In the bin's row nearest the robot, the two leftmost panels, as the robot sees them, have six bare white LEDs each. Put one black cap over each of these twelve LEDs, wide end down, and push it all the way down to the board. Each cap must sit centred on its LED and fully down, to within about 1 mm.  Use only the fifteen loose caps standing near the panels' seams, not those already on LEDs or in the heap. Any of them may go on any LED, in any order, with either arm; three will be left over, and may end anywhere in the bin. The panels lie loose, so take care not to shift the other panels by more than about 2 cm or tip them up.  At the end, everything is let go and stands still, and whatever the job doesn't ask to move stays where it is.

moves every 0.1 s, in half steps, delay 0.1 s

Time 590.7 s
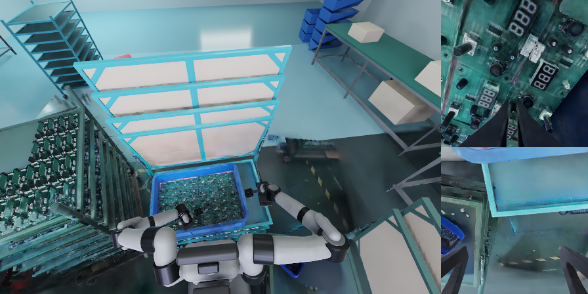C552 R555755352502600503493497600089e585663277 L440803329495600501555503416009e390709293

hold
L500496502
hold
L500496502
L498486502
L498474502
L508458503498506502500
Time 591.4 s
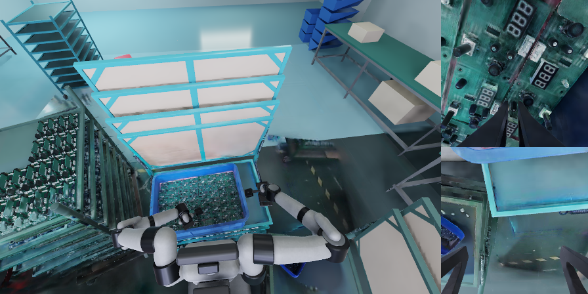C552 R555755352502600503493497600089e585663277 L441802328496600499555502416010e390708294

L514450503498512504500
L541460513496522504500
L567474520494530503500
L559488519498526502500
L554494521500522504500e545484556
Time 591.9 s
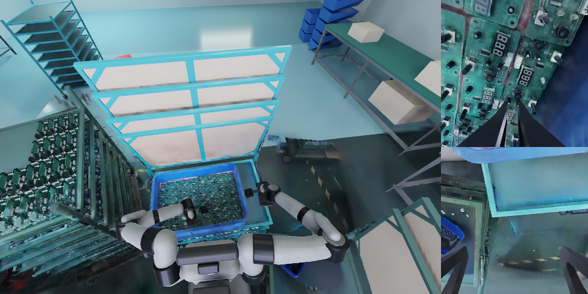C552 R555755352502600503493497600089e585663277 L449793330493600496541499409010e395706300

L556498523499524506500e559480563
L568494530502526502500
L576492530502528500500
L570498530502528504500
L565500519500526504500
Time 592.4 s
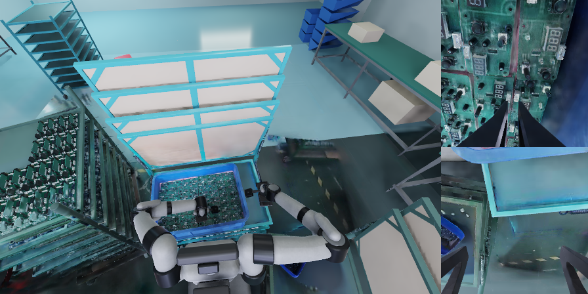C552 R555755352502600503493497600089e585663277 L462793335488599496522499402010e408703313

L560502521502524504500e575466544
L549510518504522504500e569464538
L541508517504520504500
L537504515504516502500
L521504510502510502500
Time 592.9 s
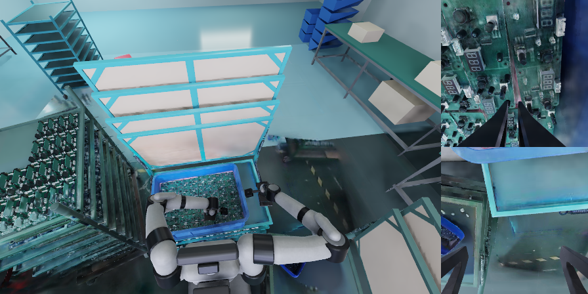C552 R555755352502600503493497600089e585663277 L474795338484599499504499400010e423698322

L510512503500506500500
L506516504502506500500
L506516502e520494506
L508512501e522492506
L508508505502504500500
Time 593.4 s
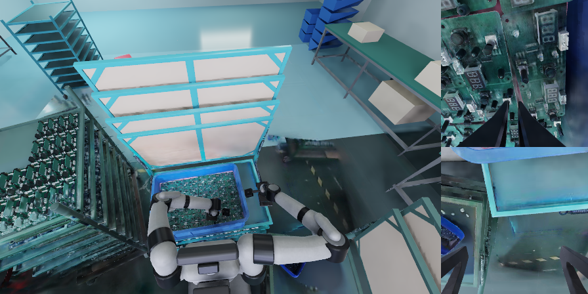C552 R555755352502600503493497600089e585663277 L476798339483599499499499400010e427697324

L505504508
L502508502
L502510502
L502512502
L504508498
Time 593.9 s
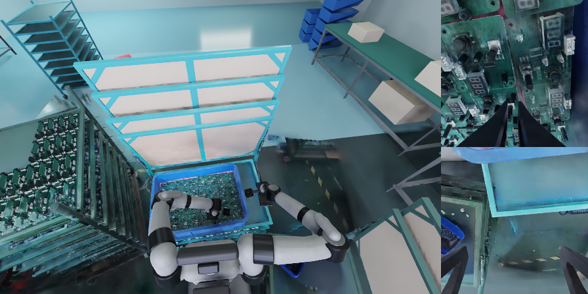C552 R555755352502600503493497600089e585663277 L477800340483598501498500400010e429697324

L504506496
L504504498
L502502498
hold
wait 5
L502506502
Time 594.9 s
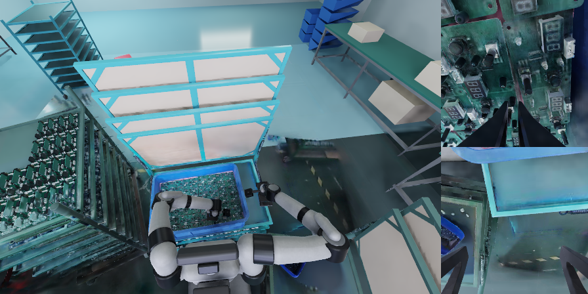C552 R555755352502600503493497600089e585663277 L477800340483599501498500400010e430698324

L502510502
L502508500
L502506498
L502504500
L500508500
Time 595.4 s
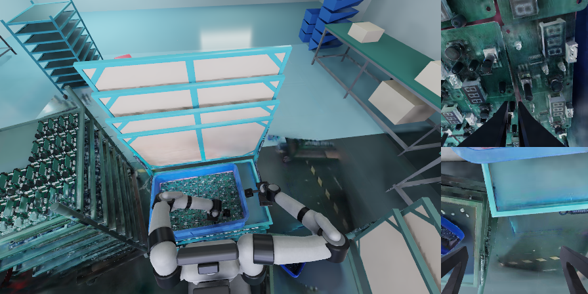C552 R555755352502600503493497600089e585663277 L477802339483599500498500400010e430699324

L500510502
L500506502
hold
hold
hold
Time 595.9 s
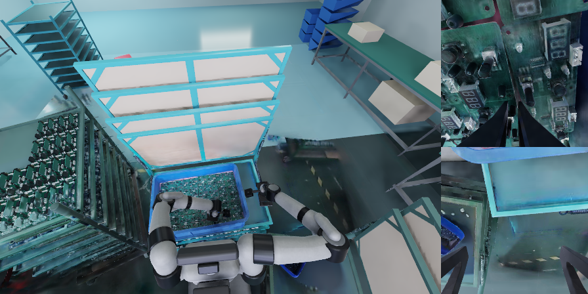C552 R555755352502600503493497600089e585663277 L477803340483599501498500400010e430700324

hold
hold
hold
hold
L498498500
L496496500
L496498500
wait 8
L500500498500500500495
L500500500502500500495
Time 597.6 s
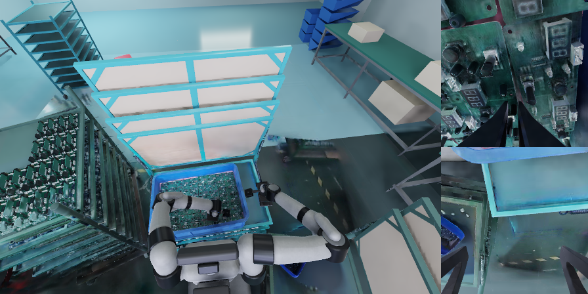C552 R555755352502600503493497600089e585663277 L477803340483599501498501400008e430699324

hold
hold
hold
hold
L502492500500498500506
L502482500
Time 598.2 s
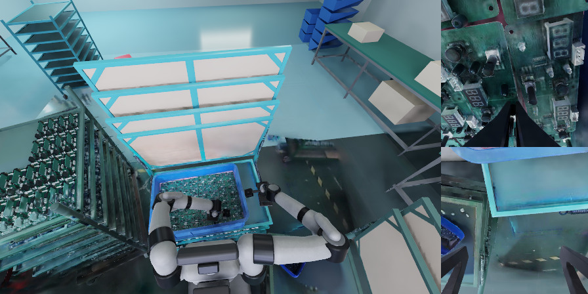C552 R555755352502600503493497600089e585663277 L477803340483599502497501400005e430699324

L500486500
L499490506
L498496504
L498496504
L500496504
L500496502
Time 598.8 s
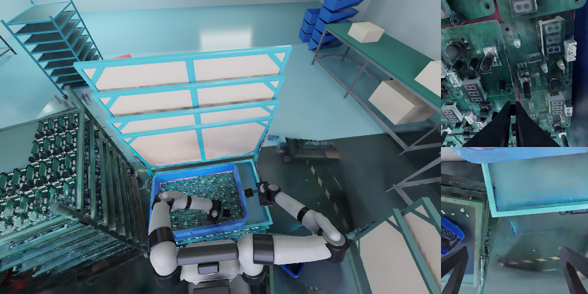C552 R555755352502600503493497600089e585663277 L477801339483599501498501400005e429699324

hold
hold
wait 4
L500488500
L500476498
L494468505502496500500
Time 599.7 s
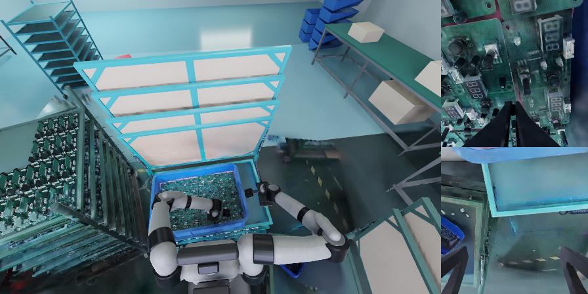C552 R555755352502600503493497600089e585663277 L477800339483599501498501400006e429697324

L483468511502490500500
L459480529502484500500
L440492541502480500500e477466490
L445500536500482500500e483470493
L445500536500484502500
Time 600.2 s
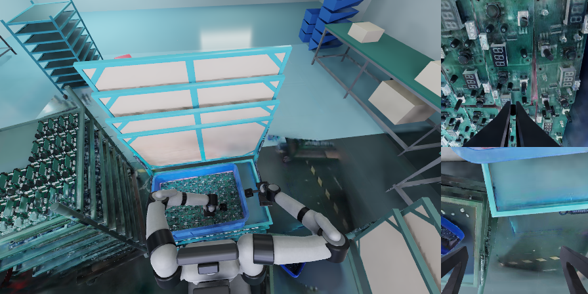C552 R555755352502600503493497600089e585663277 L471794345484599501509502400006e425692323

L449504530498484500500
L449504530500486500500
L462502523502490500500
L477510516500492500500
L481520512500490500500
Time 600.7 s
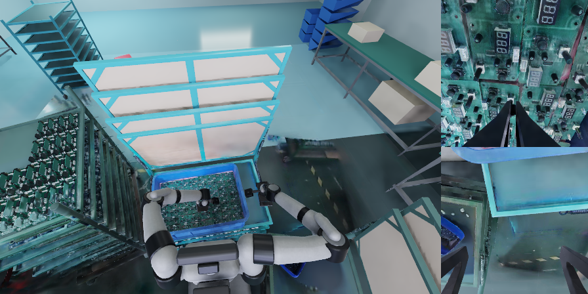C552 R555755352502600503493497600089e585663277 L460794351483598498520501402006e421689321

L485520509500492500500
L496522500
L500520502
L500520502
L502518502
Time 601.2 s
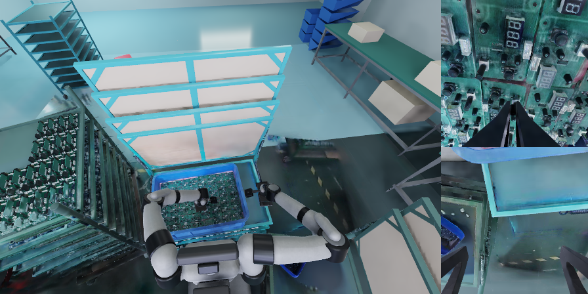C552 R555755352502600503493497600089e585663277 L457798352482598496525501403006e421691321

L504518500
L502518500
L502518500
L500514502
L502510502
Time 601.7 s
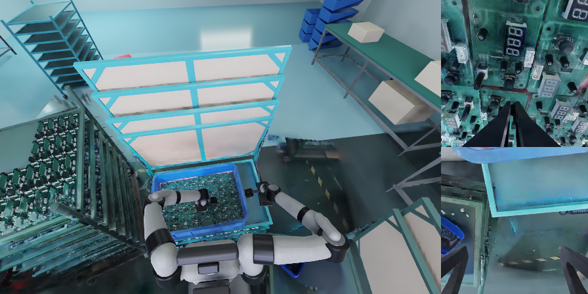C552 R555755352502600503493497600089e585663277 L457800352483598496525501403006e421693321

L502506502
L502506502
L502506502
L502506502
L502504500
hold
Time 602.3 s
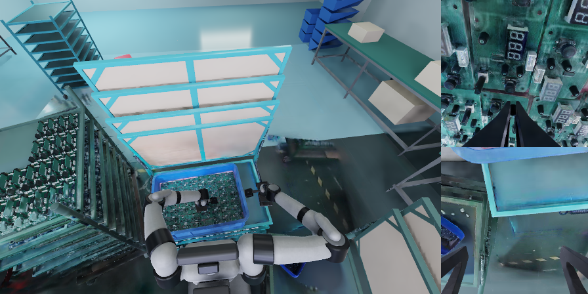C552 R555755352502600503493497600089e585663277 L458801352483599497525501403006e421694321

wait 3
L498504500
L498510500
L498510500
L500510498
L500508498
